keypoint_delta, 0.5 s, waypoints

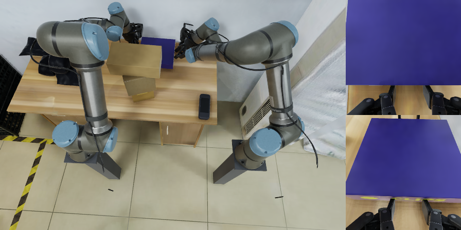R 42 1030 934, -63 77 4, 6 0 100, 51. L -200 1021 952, 27 96 -1, -6 0 -100, 50. Camera 1065, 2 90 44, 100 -2 0

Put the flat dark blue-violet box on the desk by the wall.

R498509499499499504498499495 L501512500501499494502499502
